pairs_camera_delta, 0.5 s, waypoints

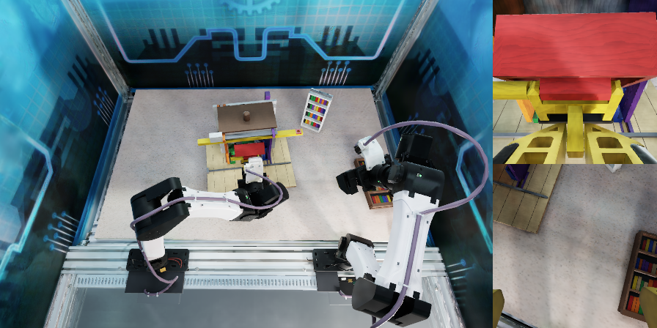R 313 23 767, -22 -7 97, 91 -37 18, 92. L 16 10 921, -10 -70 71, 99 -10 4, 10. Camera 942, -2 -48 -88

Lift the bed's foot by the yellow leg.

R: grip=+1 | L: position x=-2 y=-47 z=-2 rotation rx=+3.0 ry=+0.2 rz=+1.1 grip=-2
